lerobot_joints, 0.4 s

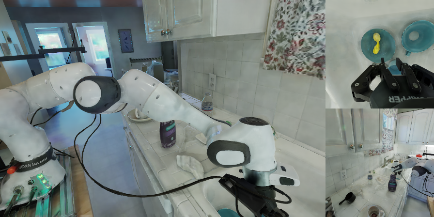R joints -29 75 -23 -54 17 136 -35, 588 -564 -75, 2 -24 -97, 17 96 -23, 39. Camera 187 -693 476, 45 80 -39, 85 -52 -8
{"j1.pos": -28.7, "j2.pos": 74.6, "j3.pos": -23.1, "j4.pos": -54.3, "j5.pos": 17.3, "j6.pos": 136.0, "j7.pos": -34.8, "grip.pos": 44}

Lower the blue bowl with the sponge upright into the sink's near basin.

{"j1.pos": -26.2, "j2.pos": 57.0, "j3.pos": -23.2, "j4.pos": -72.2, "j5.pos": 17.2, "j6.pos": 137.6, "j7.pos": -39.6, "grip.pos": 91}
